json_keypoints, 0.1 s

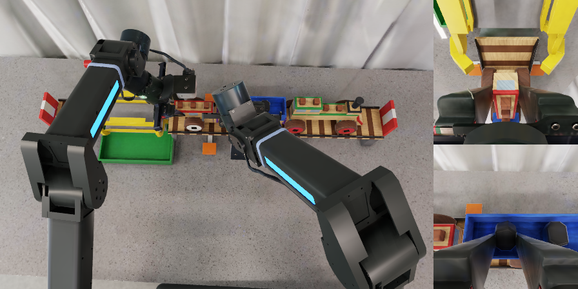R 486 -50 152, 62 -2 -78, -4 -100 -1, 23. L 497 95 130, -2 -52 -85, 100 -4 0, 31. Camera 150 3 845, 33 1 -94, -1 -100 -1
{"right": {"points": [410.8, -47.7, 245.7, 486.5, -28.2, 152.1, 484.9, -71.6, 151.8]}, "left": {"points": [499.5, 157.4, 232.2, 522.6, 93.7, 129.8, 471.3, 95.8, 129.8]}}

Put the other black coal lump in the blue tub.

{"right": {"points": [413.6, -47.6, 242.3, 490.2, -41.0, 149.6, 489.3, -61.0, 149.6]}, "left": {"points": [499.5, 157.4, 232.2, 506.9, 94.5, 129.8, 486.9, 95.3, 129.8]}}
